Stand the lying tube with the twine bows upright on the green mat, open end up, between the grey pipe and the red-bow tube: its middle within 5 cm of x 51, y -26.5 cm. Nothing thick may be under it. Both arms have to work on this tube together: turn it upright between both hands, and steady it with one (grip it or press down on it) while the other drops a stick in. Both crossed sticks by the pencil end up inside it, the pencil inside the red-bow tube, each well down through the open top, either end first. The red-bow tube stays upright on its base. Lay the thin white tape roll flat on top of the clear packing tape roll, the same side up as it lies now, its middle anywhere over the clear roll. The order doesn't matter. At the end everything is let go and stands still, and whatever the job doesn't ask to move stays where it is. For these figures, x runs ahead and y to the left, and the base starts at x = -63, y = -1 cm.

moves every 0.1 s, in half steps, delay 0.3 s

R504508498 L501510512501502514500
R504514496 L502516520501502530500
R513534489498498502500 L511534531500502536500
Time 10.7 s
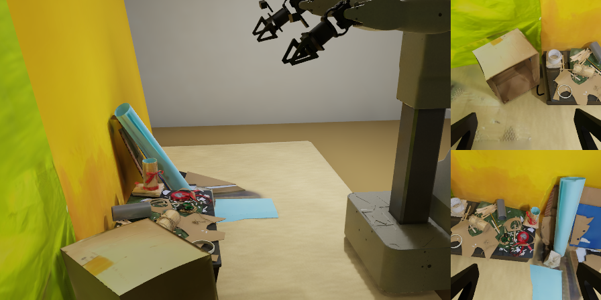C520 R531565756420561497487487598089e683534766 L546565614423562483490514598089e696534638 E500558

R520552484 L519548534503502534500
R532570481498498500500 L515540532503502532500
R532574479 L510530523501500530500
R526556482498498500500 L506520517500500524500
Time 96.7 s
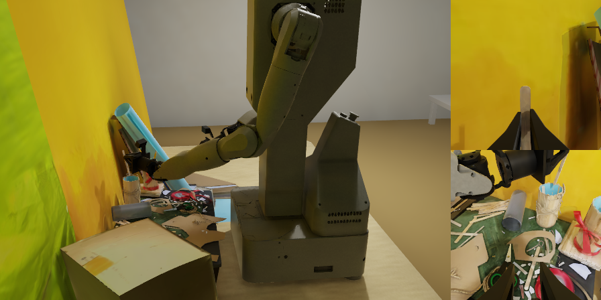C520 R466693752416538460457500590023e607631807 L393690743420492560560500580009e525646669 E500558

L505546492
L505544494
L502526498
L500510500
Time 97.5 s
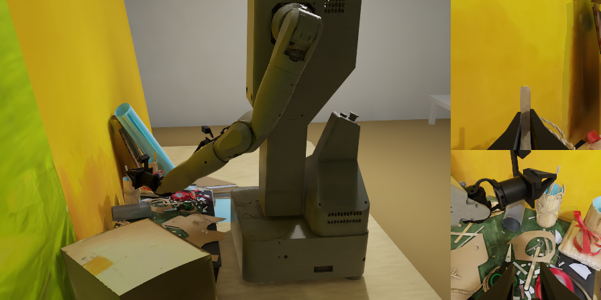C520 R466693752416538460457500590023e607631807 L395704739420493559560500580011e520643674 E500558

L524496484500500500505
L545490466500500500505
L563486452500500500515
L570498444496500496513
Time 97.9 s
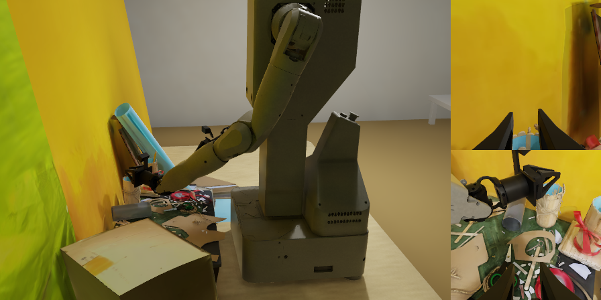C520 R466693752416538460457500590023e607631807 L395702740420492560560500580024e522644673 E500558

L552498461498500498507
L548478464500500500519
L552460461500500500519
L556446463502502502524
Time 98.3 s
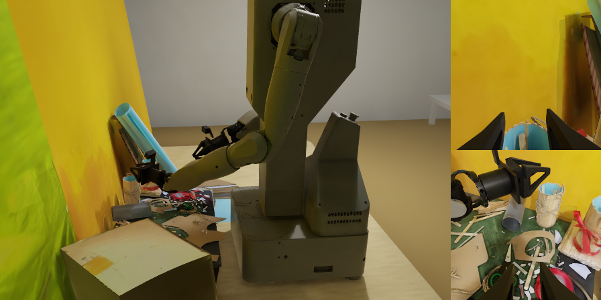C520 R466693752416538460457500590023e607631807 L405697733420492560560499580038e535649661 E500558

L555472453498500498515
L535498469496498496508
L517504490
L506506503
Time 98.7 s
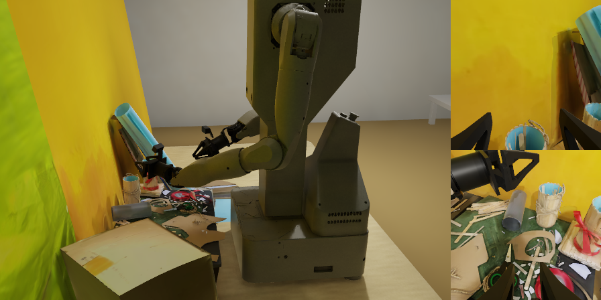C520 R466693752416538460457500590023e607631807 L412688728421490560561500579062e545650651 E500558

L502500504
hold
hold
hold
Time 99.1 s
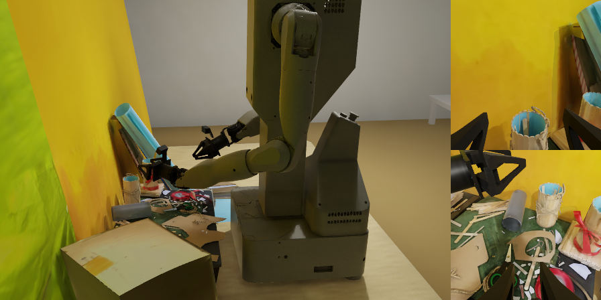C520 R466693752416538460457500590023e607631807 L417689723420493560560500580069e551650645 E500558

hold
hold
hold
hold
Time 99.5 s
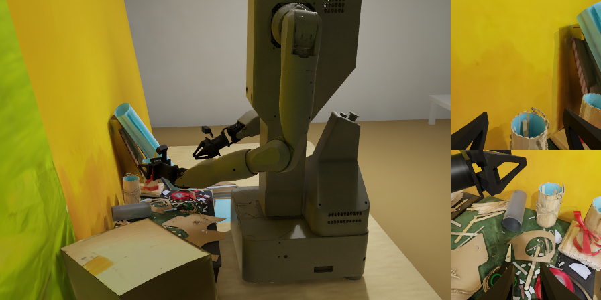C520 R466693752416538460457500590023e607631807 L417688723420493559560500580069e551650645 E500558

hold
hold
hold
hold
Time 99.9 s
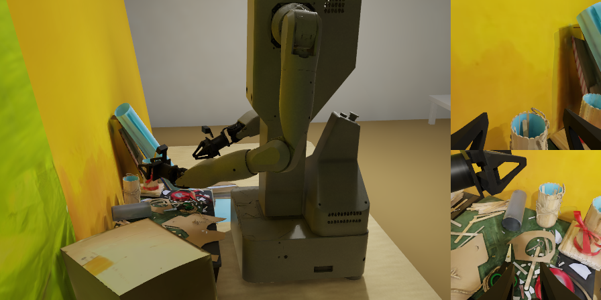C520 R466693752416538460457500590023e607631807 L417688723420493559560499580069e551650646 E500558

hold
hold
hold
hold
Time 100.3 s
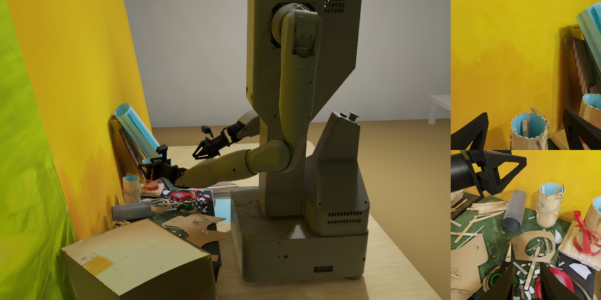C520 R466693752416538460457500590023e607631807 L417688723420493559560499580069e551650646 E500558

done
